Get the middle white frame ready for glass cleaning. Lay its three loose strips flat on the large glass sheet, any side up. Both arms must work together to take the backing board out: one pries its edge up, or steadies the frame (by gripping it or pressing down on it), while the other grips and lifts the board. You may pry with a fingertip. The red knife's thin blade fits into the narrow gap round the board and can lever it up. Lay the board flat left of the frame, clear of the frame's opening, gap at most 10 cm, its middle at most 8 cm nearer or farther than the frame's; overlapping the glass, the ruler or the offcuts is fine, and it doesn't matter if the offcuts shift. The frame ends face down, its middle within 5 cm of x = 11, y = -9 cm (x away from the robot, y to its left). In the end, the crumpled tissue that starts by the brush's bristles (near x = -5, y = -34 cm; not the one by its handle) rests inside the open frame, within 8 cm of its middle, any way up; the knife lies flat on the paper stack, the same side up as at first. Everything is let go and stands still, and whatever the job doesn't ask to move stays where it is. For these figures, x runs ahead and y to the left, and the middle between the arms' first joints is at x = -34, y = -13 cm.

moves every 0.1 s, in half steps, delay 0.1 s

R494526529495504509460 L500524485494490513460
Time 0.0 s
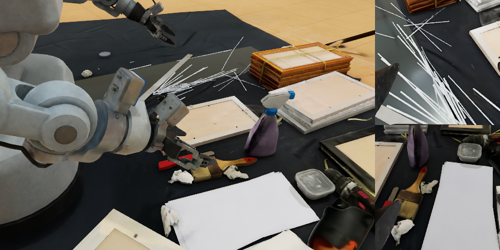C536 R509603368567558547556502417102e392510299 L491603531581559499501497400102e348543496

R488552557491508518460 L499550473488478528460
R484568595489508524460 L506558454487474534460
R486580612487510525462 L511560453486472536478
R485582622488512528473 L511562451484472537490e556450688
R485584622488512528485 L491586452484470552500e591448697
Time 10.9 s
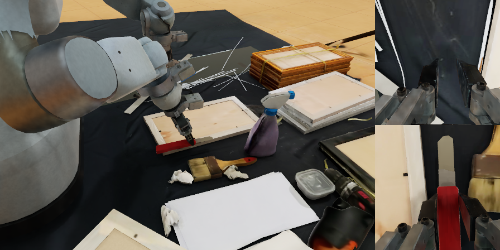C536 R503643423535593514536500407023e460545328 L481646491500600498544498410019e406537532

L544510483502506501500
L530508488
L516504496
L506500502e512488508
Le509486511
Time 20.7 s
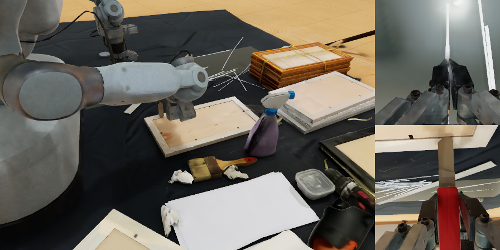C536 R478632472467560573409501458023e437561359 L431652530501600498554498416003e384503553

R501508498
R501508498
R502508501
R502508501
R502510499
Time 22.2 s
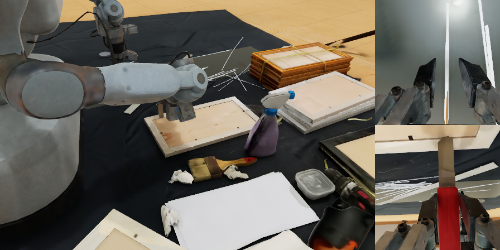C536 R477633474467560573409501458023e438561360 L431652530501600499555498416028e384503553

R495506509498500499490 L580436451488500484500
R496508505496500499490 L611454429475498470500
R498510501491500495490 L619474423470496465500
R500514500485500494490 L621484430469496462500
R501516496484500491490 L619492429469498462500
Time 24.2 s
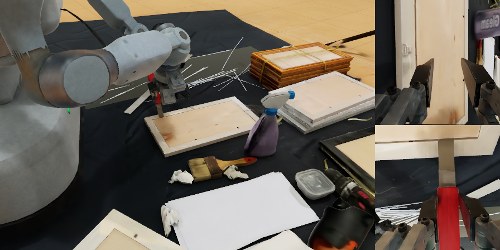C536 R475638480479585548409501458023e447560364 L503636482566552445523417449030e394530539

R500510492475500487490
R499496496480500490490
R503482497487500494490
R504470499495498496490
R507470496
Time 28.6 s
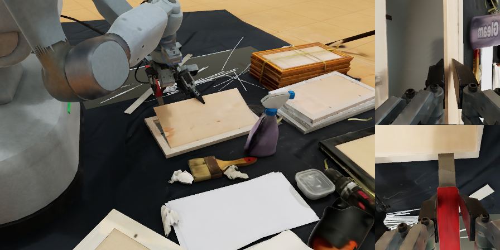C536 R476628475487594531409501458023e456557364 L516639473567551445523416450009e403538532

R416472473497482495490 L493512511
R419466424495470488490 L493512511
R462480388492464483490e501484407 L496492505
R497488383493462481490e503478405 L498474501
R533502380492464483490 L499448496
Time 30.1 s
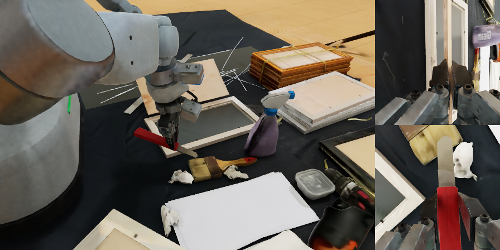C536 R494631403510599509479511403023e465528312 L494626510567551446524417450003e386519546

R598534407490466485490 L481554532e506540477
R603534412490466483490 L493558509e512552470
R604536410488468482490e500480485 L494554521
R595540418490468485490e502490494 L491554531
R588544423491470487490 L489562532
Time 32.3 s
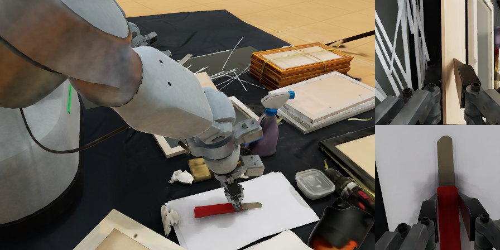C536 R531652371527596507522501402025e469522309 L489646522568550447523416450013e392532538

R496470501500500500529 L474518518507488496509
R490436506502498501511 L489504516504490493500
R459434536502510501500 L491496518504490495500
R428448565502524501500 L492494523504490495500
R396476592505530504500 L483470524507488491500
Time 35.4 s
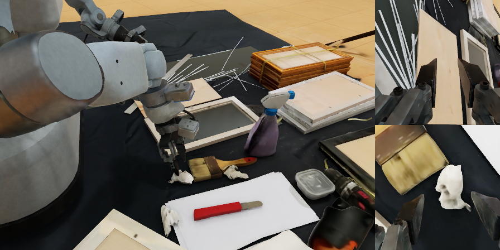C536 R497646399525597493470501404055e458541321 L474623535587546482528425440023e367507546

R509542490
R505528489
R502514494
R499506496
R499502498
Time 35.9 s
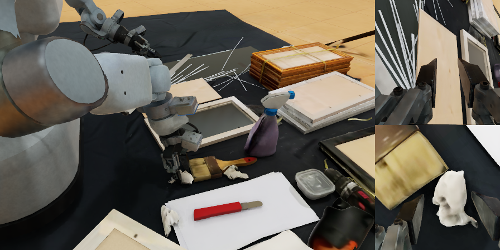C536 R499653398525597492468500405055e458543324 L474623535587546482528425440023e367507546

R499502498
R499502498
R499502498
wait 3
R501500498500500500460
R501500498500500500460
R500500500500500500460
R500500500500500500465
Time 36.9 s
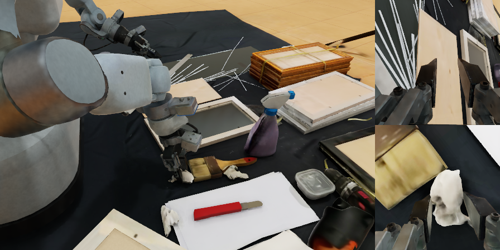C536 R498654398525597492469500405036e458543324 L474623535587546482528425440023e367507546

R501500498500500500465
R501500498500500500465
R501472502
R502442507
R508434523
R511442534
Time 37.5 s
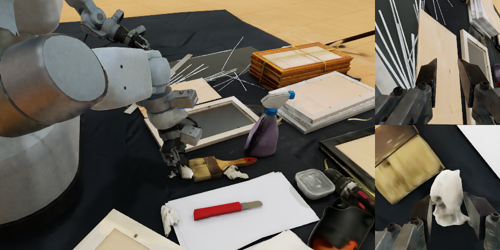C536 R498648398524597491469499405036e458542323 L474623535587546482528425440023e367507546

R508468523
R505486514
R499498502
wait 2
R508498539500492500490
R518496578500484500490
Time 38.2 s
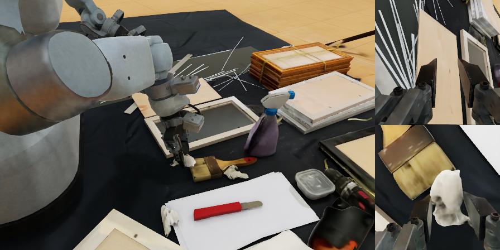C536 R500642403525597492470500405036e461542325 L474623535587546482528425440023e367507546

R528496618502478499490
R535498628501474498490
R535498636500472500490
R540498633498474499490
R537502629499474498490
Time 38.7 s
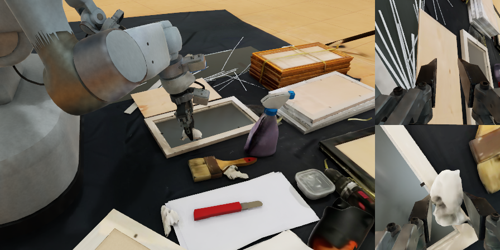C536 R505641433525597499492501400036e469548347 L474623535587546482528425440023e367507546

R536506626499472498490
R529530591498484499490
R524550563
R514552525
R509538511
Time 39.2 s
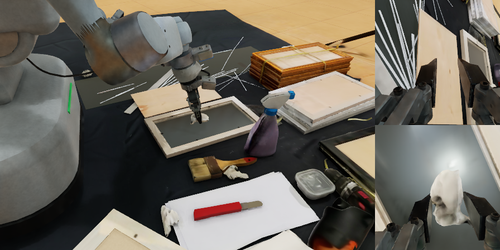C536 R511647459526597503506501400036e474549370 L474623535587546482528425440023e367507546

R508520500
R502508499
hold
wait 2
R502500501500498500526
R502500501500498500526
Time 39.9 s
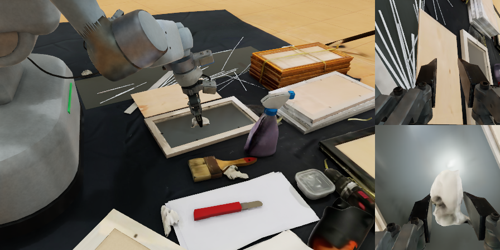C536 R512650460526597502506500400037e474550374 L474623535587546482528425440023e367507546

R502500499500500500523
R501500498500500500508
hold
hold
hold
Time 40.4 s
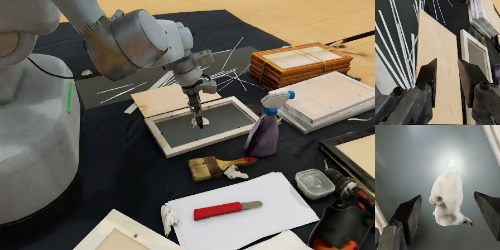C536 R512650460526597502507500400061e474549373 L474623535587546482528425440023e367507546

hold
R497470497
R491440495
R478412483
R467400470
R458408455
R453418452
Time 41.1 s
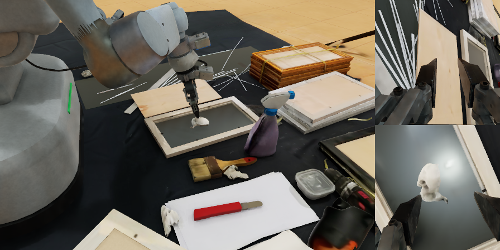C536 R507634453526597501506499400061e475548364 L474623535587546482528425440023e367507546

R461444460e515482446
R473462478e522478467
R491478489
R499492498
hold
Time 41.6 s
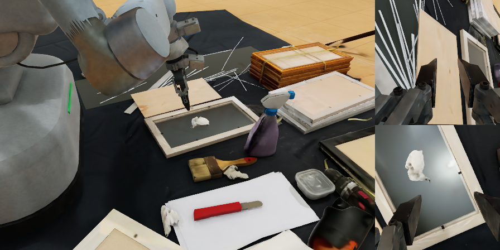C536 R501623446526597502507500400061e477545353 L474623535587546482528425440023e367507546

hold
hold
hold
hold
hold
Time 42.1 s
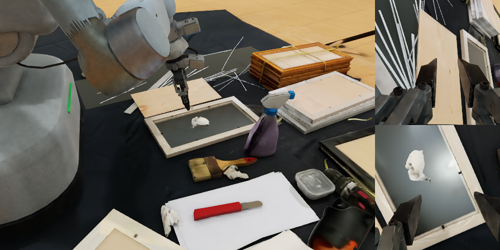C536 R501623446526597502507501400061e477545353 L474623535587546482528425440023e367507546

hold
hold
hold
hold
hold
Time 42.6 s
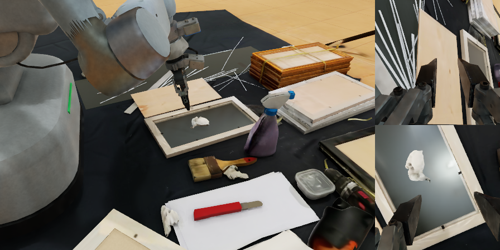C536 R501623446526597502507500400061e477545353 L474623535587546482528425440023e367507546

hold
hold
hold
hold
hold
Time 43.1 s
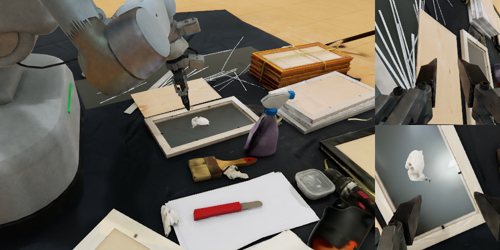C536 R501623446526597502507500400061e477545353 L474623535587546482528425440023e367507546

done
